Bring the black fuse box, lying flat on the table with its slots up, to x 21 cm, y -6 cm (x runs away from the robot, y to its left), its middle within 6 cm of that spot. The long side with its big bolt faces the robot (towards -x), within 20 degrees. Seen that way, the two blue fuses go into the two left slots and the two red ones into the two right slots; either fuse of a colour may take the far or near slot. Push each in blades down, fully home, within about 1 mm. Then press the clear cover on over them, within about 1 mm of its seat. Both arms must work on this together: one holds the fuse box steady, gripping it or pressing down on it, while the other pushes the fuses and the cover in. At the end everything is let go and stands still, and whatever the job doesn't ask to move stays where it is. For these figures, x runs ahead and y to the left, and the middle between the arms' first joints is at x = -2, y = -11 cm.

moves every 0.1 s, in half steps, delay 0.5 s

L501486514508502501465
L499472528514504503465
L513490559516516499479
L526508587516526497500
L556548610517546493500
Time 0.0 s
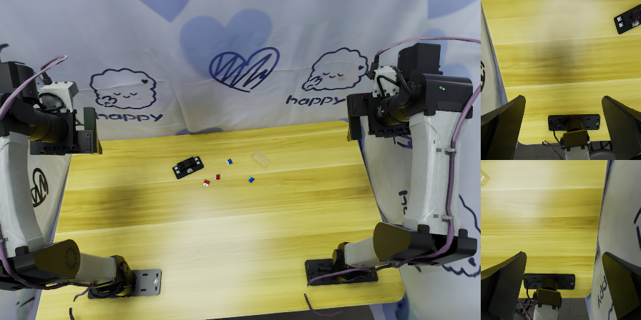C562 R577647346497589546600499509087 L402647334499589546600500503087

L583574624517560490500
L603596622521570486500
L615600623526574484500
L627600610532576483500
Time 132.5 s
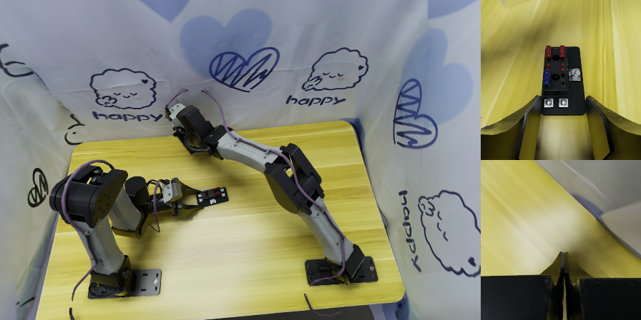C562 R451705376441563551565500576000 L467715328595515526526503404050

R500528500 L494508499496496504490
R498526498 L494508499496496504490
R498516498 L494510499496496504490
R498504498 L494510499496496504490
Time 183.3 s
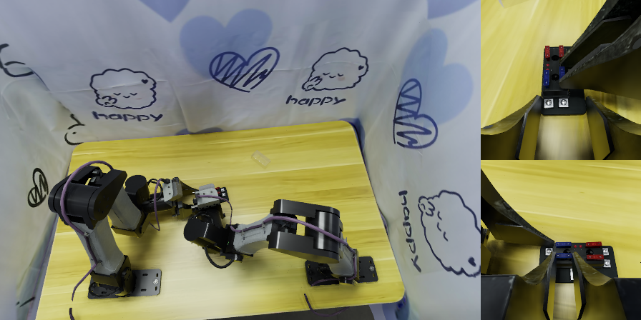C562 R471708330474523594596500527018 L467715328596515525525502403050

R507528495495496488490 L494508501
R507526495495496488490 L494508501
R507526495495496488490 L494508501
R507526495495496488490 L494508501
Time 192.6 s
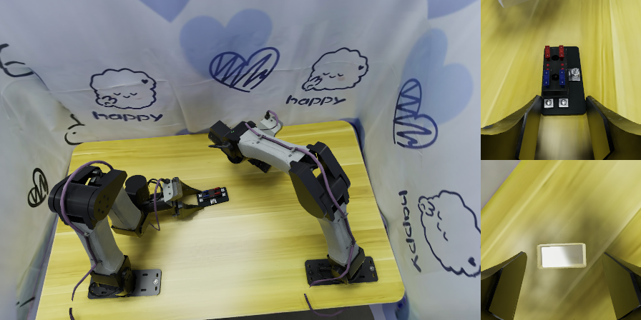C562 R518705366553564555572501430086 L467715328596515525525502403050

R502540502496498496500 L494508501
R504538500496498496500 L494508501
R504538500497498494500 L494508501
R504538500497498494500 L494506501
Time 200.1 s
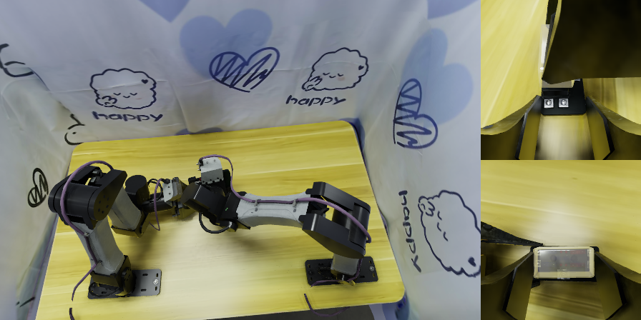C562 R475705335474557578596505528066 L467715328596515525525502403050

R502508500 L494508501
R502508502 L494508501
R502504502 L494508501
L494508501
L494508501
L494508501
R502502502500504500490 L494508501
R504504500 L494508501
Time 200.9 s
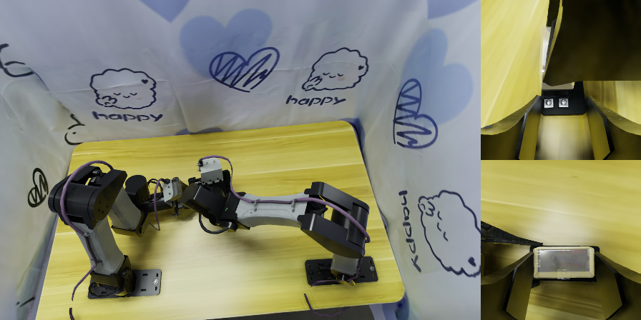C562 R475706334475557578596505528066 L467715328596515525525502403050

R504506500 L494508501
R502506500 L494508501
R502506500 L494508501
R502506500 L494508501
R500504502 L494506501
L494508501
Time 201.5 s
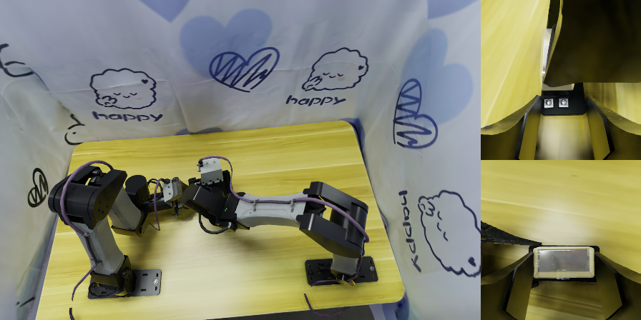C562 R475706334475557578596504527066 L467715328596515525525502403050

R498502504 L494508501
R498504504 L494508501
R498504504 L494508501
R498504504 L494508501
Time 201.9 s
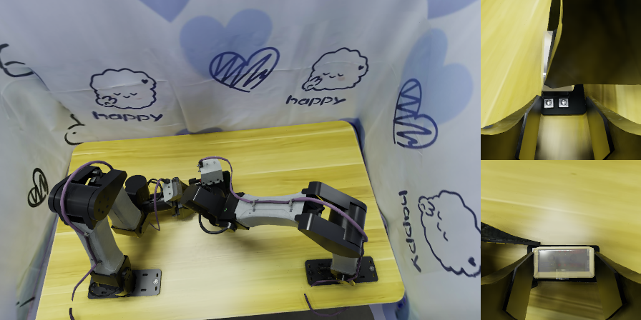C562 R475707334476557578596504527066 L467715328596515525525502403050

R498504504 L494508501
R500504504 L494508501
L494506501
R500502502 L494508501
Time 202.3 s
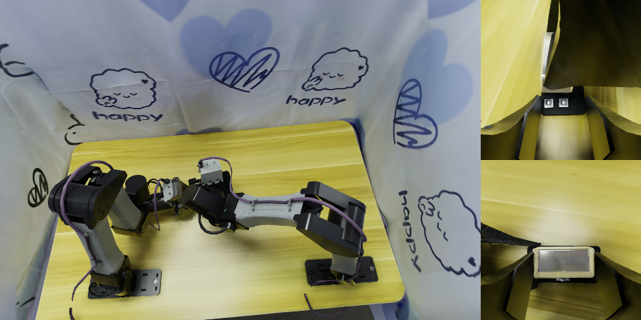C562 R475708335476557578596504527066 L467715328596515525525502403050

L494508501
L494506501
L494506501
L494508501
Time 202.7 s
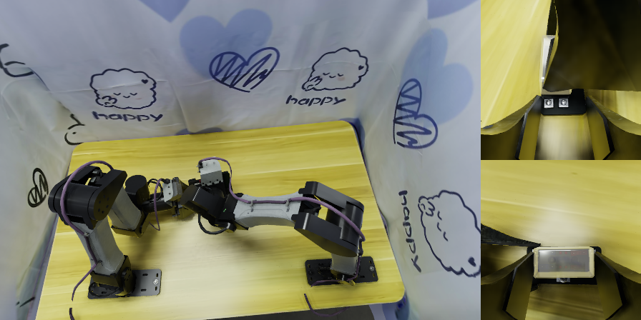C562 R474709335476557579596504527066 L467715328596515525525502403050

L494508501
L494508501
L494508501
L494508501
L494508501
L494508501
L494508501
L494508501
L494508501
R500502500496502496490 L494508501
R500504500493502493490 L494508501
R498506502489502491490 L494508501
R496504500487500489490 L494506501
R496506498485498491490 L494506501
R498510496485498493490 L494508501
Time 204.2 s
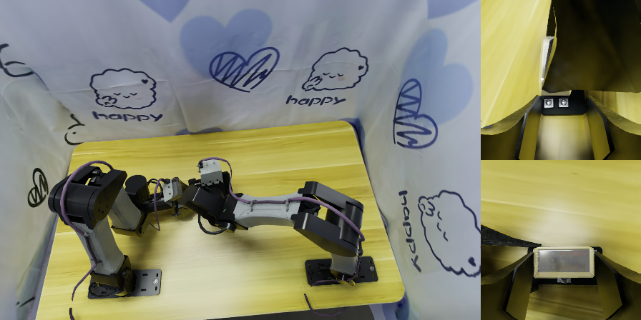C562 R474709335476557579596504526066 L467715328596515525525502403050

R503514494487498493490 L494508501
R505520490487496493490 L494508501
R505518490489496493490 L494508501
R505518490489496493490 L494506501
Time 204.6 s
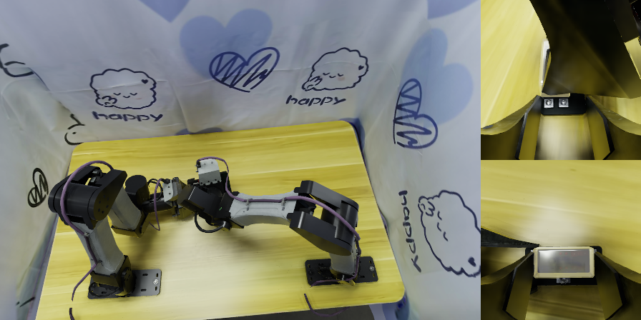C562 R474710335480560578597501525066 L467715328596515525525502403050

R505518490489496493490 L494508501
R505518490489496493490 L494508501
R505518490489496493490 L494508501
R505518490489496493490 L494508501
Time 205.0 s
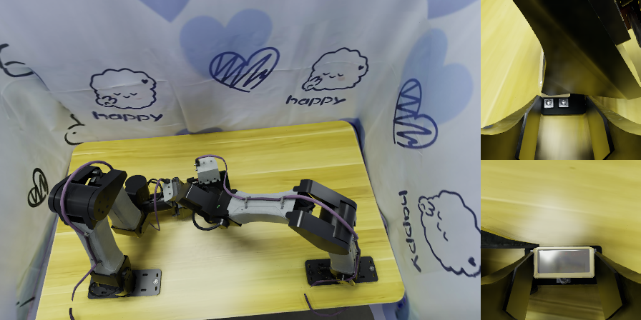C562 R474710335481562576597500524066 L467715328596515525525502403050

R505518490491496493490 L494508501
R505516492493496493490 L494508501
R505514492495496493490 L494508501
R505514492494496495490 L494508501
R505514492494496495490 L494508501
R505514492496496496490 L494506501
R505514492496498496490 L494508501
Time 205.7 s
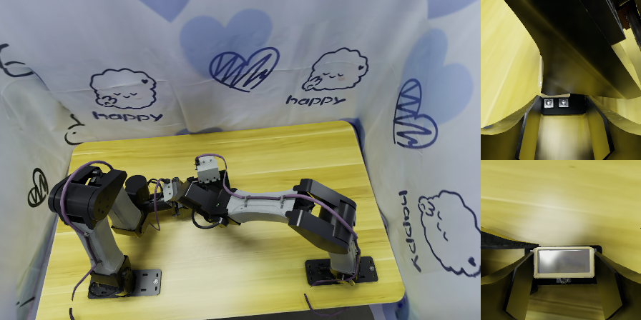C562 R474710335481563575597500524066 L467715328596515525525502403050

R505514492496498496490 L494508501
R505514492496498496490 L494506501
R505514492496496496490 L494508501
R505514492496496496490 L494508501
R505514492496496496490 L494508501
R502506496498498498518 L496506500498498502523
R500498500500500500518 L500506500500500500523
R496490502500500502516 L500506500500500500521
R487468507505502509500 L501508490
R475438510509502515500 L501508486494504499500
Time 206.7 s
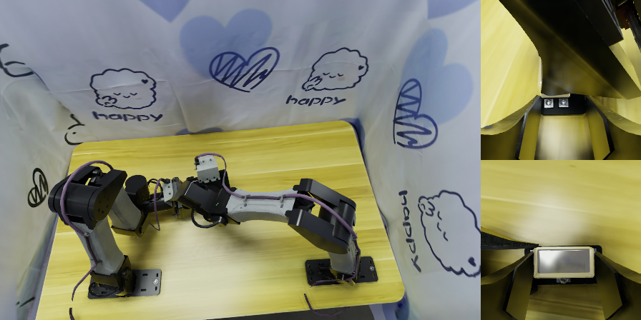C562 R474710335481564575597500524066 L467715328596515525525502403050

R466412515512502519500 L501508486494504499500
R468394515512502519500 L501508486494504499500
R474382516514504519500 L501508486494504499500
R485382513514504517500 L503490490496504500500
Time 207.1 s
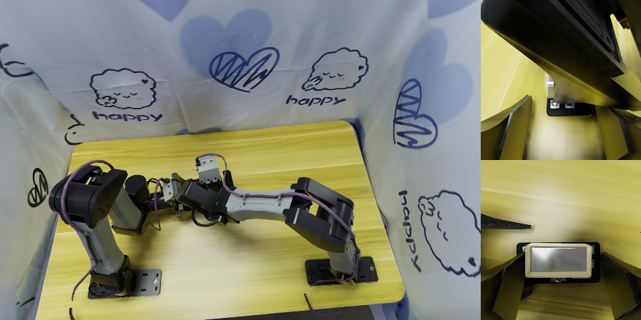C562 R476714335483567572597497525082 L467714329595515528527505404071

R489378511514504517500 L503472492498504498500
R491364513516504518500 L503462492
R489352513516504520500 L503454490
R499378510515504513500 L501450490506506497500
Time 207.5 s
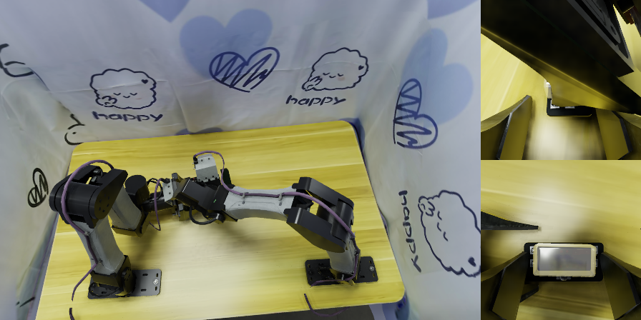C562 R474711334482568571597498526082 L467714329595515528527505404071

R512410505512504505500 L499452490509506495500
R512432505512504505500 L485448487507500495500
R505434509513504509500 L471438485507496495500
R495430512515504513500 L461428484509490495500
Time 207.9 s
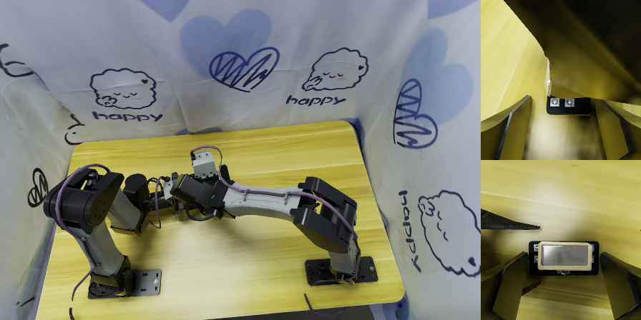C562 R473705334483569570596498526082 L467714329594518529529501404072

R491428513515504515500 L457430484509488495500
R491428513515504515500 L470458477503494494500
R489426513516504518500 L480480476496498496500
R489428513516504518500 L492490481496504496500
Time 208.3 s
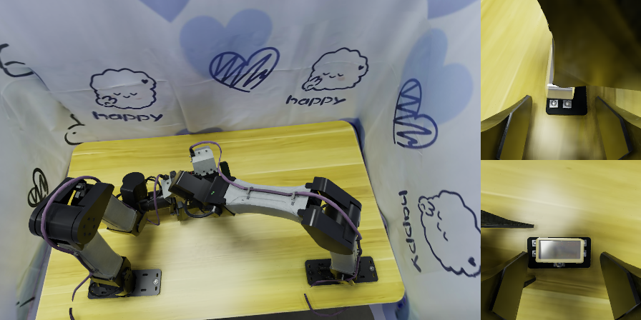C562 R475701334485570569596495526082 L465710328593519530531500405072

R491436513515504515500 L497482486503506494500
R491458511511504511500 L501474492509506493500
R491484507506502505500 L503470494511506493500
R494502501 L503470494513506493500
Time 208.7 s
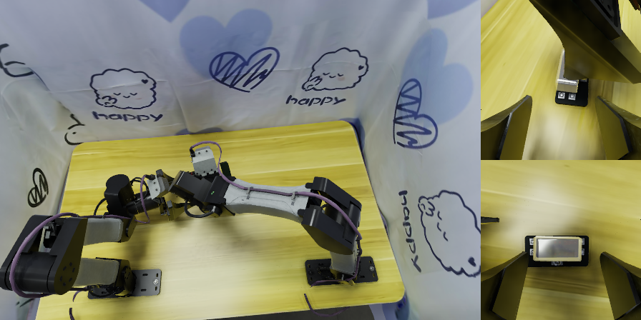C562 R476701334485571569596494526082 L459703328590518539539503408072

R494506499 L502468496513506493500
R494506499 L502470496513508493500
R494506499 L504472496511508493500
R496508500 L506480497507508495500
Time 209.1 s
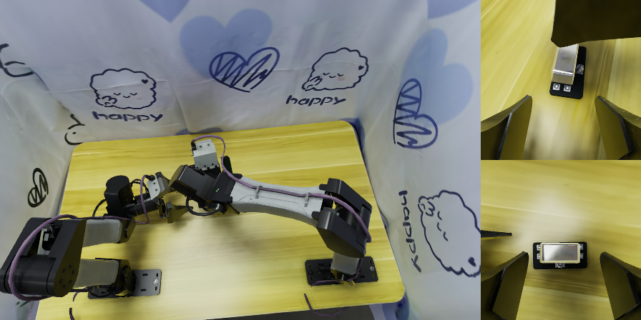C562 R475692335482565574597499524082 L458705326590521539540498409072

R498508498 L506486497504506496500
R498508498 L504492498
R500508498
R500508500
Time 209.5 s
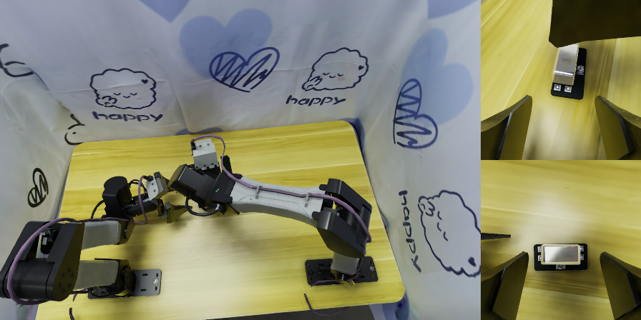C562 R475691336482565574597499524082 L458703326590519540540500409072

R500508500
R500508500
R500508500
R500506500
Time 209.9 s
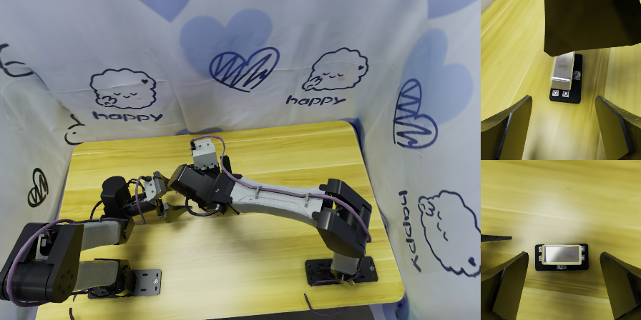C562 R475691336482564574597499524082 L459701325591516537538501407072

R500506500
hold
hold
hold
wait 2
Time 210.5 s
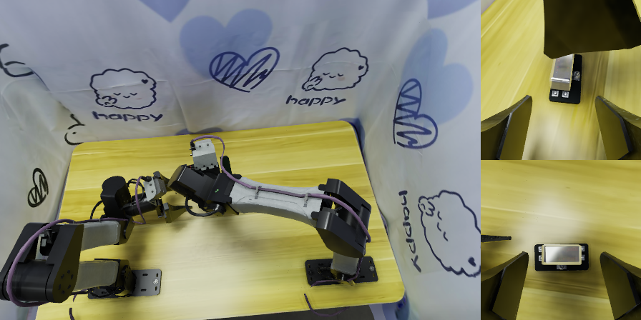C562 R475692336482565574597499524082 L459701325592516537537501407072

hold
hold
hold
hold
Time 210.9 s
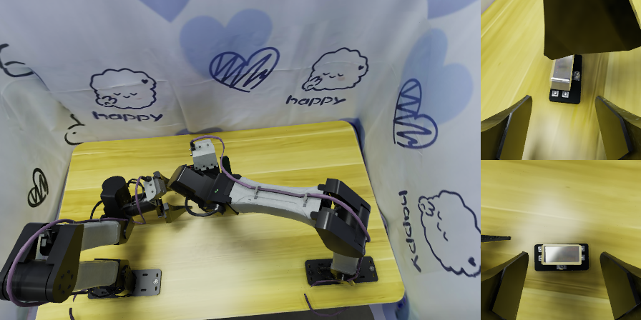C562 R475692336482565574597499524082 L459701325592516537537501407072

done
